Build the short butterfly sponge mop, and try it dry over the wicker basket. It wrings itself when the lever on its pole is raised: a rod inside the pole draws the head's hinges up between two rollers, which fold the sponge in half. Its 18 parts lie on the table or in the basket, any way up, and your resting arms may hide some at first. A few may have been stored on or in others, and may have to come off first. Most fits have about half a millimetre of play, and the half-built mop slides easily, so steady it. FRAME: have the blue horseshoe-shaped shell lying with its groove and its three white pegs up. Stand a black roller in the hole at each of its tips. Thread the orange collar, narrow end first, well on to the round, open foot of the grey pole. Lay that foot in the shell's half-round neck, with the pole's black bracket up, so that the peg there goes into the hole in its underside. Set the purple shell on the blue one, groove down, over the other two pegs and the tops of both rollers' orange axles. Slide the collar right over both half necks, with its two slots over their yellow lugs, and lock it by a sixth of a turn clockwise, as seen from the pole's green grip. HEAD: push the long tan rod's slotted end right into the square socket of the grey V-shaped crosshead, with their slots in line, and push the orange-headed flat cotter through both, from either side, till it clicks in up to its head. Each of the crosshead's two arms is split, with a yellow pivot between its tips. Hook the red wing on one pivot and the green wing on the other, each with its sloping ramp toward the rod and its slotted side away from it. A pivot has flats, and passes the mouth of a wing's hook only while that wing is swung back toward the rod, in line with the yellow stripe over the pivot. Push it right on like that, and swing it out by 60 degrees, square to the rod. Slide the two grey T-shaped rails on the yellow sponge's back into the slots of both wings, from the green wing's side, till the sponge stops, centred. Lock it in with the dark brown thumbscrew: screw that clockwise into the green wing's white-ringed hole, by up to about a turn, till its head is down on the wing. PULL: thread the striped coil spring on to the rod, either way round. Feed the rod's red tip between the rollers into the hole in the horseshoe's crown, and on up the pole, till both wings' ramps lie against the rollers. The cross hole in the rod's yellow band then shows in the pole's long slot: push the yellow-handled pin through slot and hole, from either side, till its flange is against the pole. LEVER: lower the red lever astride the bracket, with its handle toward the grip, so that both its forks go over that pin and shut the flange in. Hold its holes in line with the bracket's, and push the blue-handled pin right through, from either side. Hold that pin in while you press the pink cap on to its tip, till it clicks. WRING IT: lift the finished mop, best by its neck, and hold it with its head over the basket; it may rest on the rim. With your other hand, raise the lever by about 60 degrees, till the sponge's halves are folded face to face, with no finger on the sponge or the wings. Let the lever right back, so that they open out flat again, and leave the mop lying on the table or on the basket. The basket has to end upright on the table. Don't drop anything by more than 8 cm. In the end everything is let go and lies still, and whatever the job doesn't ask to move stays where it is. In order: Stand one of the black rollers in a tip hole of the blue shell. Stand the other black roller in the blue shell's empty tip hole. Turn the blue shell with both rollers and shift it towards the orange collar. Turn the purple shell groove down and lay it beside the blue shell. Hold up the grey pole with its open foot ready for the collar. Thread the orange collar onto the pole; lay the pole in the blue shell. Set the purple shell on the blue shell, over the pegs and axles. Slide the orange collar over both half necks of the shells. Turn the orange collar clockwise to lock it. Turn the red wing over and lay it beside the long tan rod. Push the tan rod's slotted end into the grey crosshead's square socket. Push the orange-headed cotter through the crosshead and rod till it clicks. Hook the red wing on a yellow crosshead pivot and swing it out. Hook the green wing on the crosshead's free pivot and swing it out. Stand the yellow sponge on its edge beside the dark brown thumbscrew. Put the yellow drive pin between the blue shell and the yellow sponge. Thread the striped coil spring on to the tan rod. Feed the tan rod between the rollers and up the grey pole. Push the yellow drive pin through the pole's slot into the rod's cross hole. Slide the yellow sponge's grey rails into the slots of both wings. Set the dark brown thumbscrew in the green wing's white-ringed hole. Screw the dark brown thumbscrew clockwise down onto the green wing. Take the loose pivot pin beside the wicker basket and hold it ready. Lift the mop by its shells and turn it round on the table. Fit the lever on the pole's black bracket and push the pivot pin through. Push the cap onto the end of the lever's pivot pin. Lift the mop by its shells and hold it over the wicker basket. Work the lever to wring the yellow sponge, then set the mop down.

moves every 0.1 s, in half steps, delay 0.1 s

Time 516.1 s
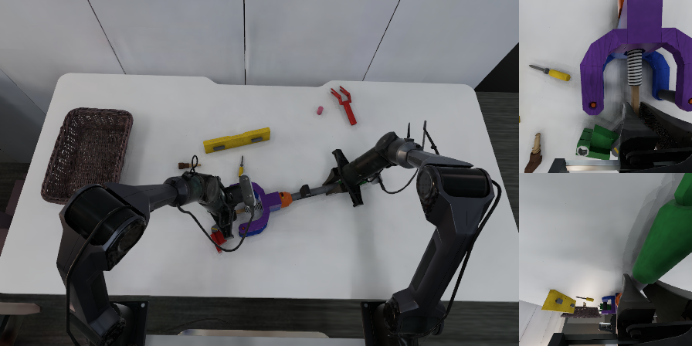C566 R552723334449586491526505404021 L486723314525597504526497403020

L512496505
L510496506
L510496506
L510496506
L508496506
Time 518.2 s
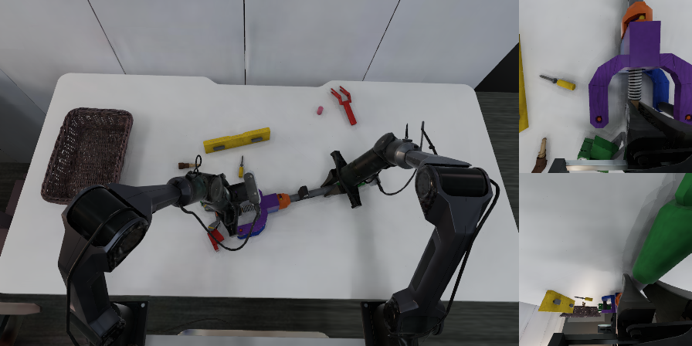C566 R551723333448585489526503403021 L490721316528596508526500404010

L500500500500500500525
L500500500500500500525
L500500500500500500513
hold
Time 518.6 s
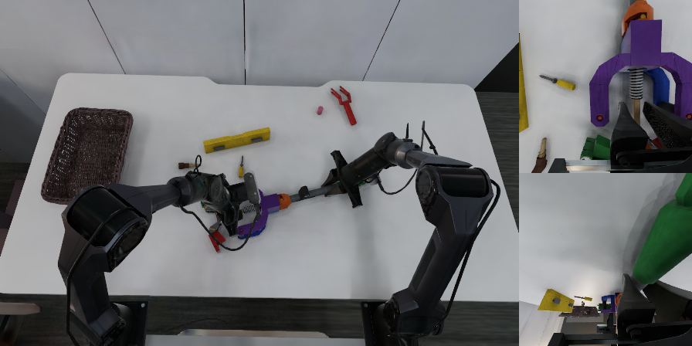C566 R551723333449585489527504404021 L489721317528596508526500404034

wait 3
L491502496498500509500
L484502494494500516500
L479502491493498520500
L481504488491500523500
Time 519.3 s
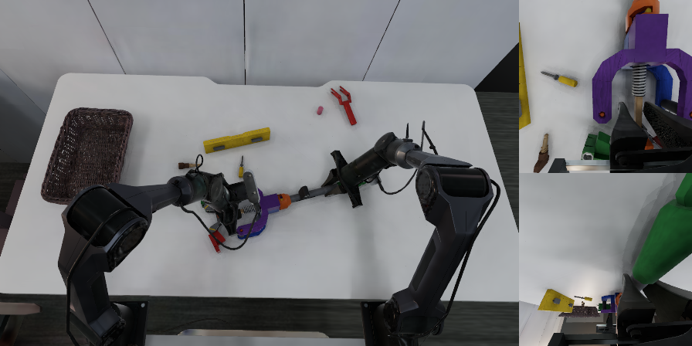C566 R551723333449585489527504404021 L487721317523597507527501404034

L482506488493500520500
L482506488492500518500
L482506486492500518500
L484506487492500518500
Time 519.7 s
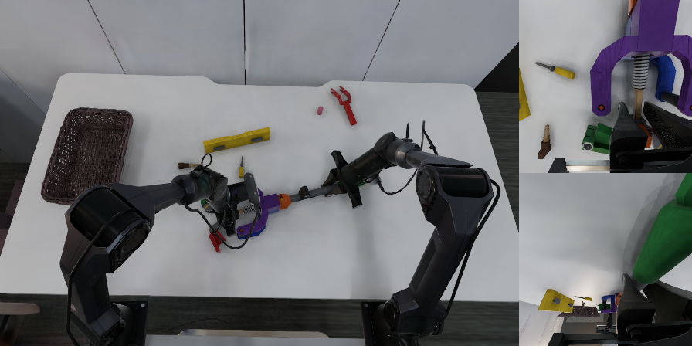C566 R551723333449585489527504404021 L485721316514599504528500404034

L489506490495500514500
L494504493496502509500
L497504495497502505500
L499504496
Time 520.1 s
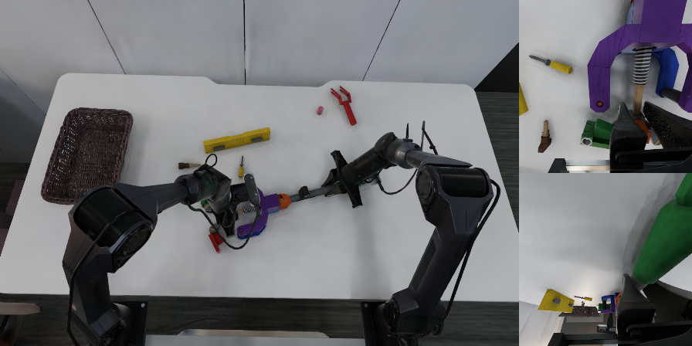C566 R551723333449585489527504404021 L483721315509600503528500404034

L499504496
L499504496
hold
hold
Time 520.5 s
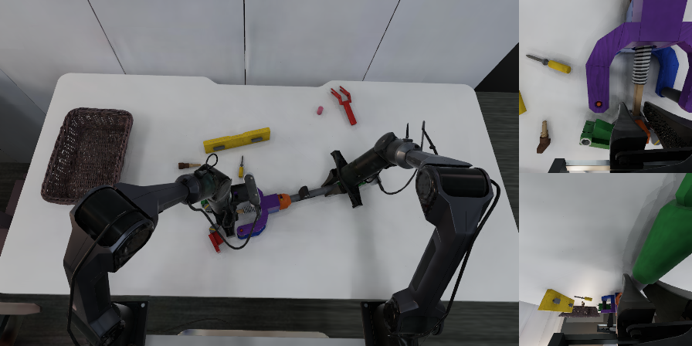C566 R551723333449585489527504404021 L483722314508600502528499404034

hold
hold
hold
L497504497501500504500
L492506494500500508500
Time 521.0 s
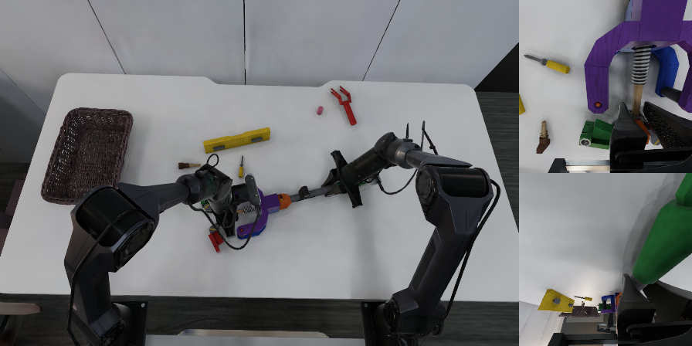C566 R551723333449585489527504404021 L483722314507600501528499404034

L490506494498500509500
L493504496499500504466
L496502499500500502466
L500502500500500500481
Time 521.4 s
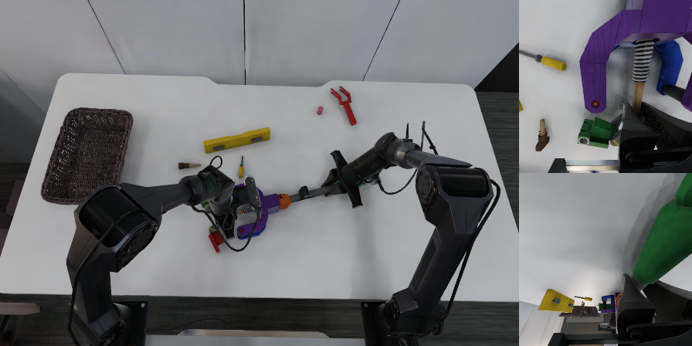C566 R551723333449585489527504404021 L482723314504600501527500404020

L500500500500500500481
L500500500500500500481
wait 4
L502496500
R500498500 L503494497
L508494500498500499490
L511494501
L514494505498500499490
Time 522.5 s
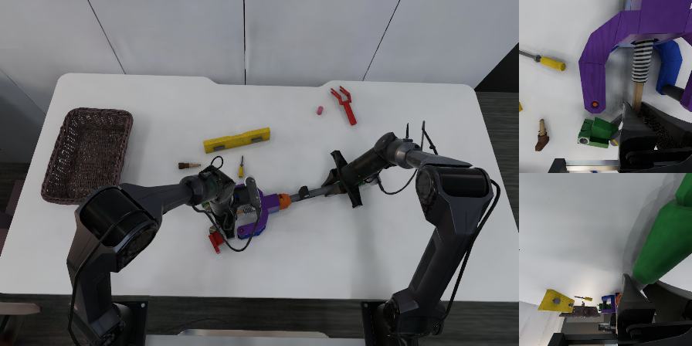C566 R551723333449585489527504404021 L482723313503600501527500404020

L517496504
L519496503495498497490
L519496501495498497490
L515496500
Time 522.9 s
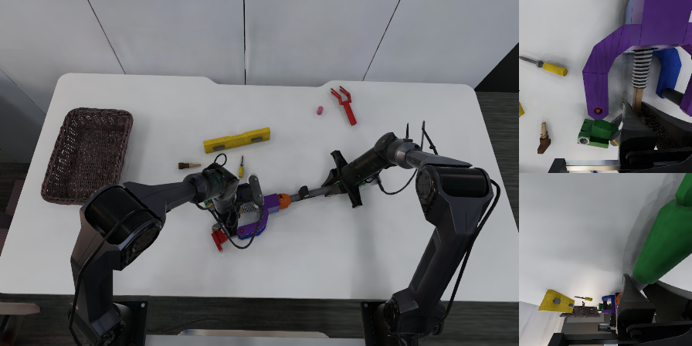C566 R551723333449585489527504404021 L484722314503600499528498404020

L508496500
L508496500
L508496500
L506496500
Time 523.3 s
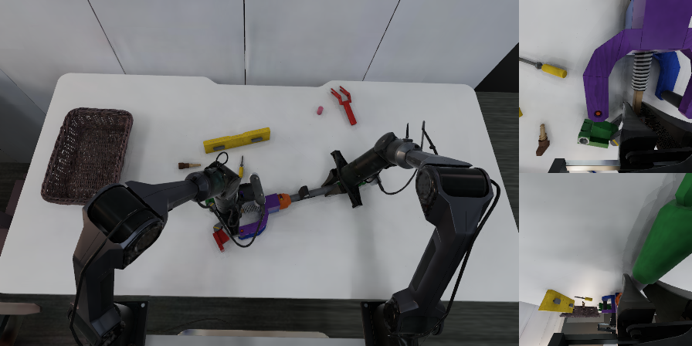C566 R552723333449585489527504404021 L485722314503600498528497404020

L506496500
L506496500
L504496501
hold
hold
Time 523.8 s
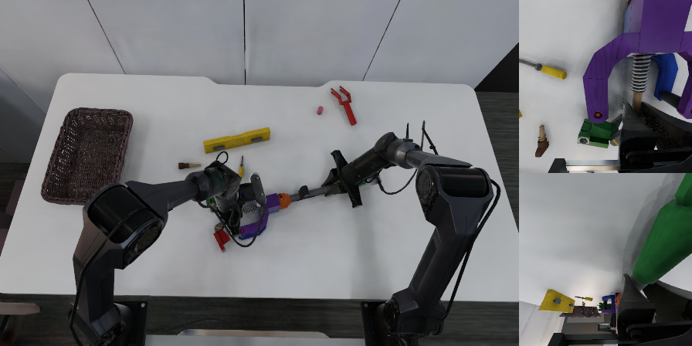C566 R552723333449585489527504404021 L485722314504600498528497404020

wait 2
L507500502
L511498503
L516500504
L517500504
L520500505
